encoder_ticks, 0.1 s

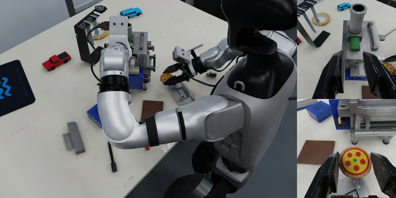R joints -25 -60 40 -36 64 26 -19, 266 -50 70, 64 58 -51, 64 -76 -5, 47. L joints -78 65 -39 -7 -85 55 -5, 359 46 217, 53 -67 -52, -77 -63 2, 28. Camera -78 437 711, 40 -46 -79, -75 -66 0
1763,1368,2505,1640,2777,2348,1829,47,1165,2786,1600,1970,1085,2669,1991,28

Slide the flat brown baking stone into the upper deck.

1812,1320,2453,1696,2793,2283,1872,4,1205,2841,1614,1961,1105,2631,1905,29
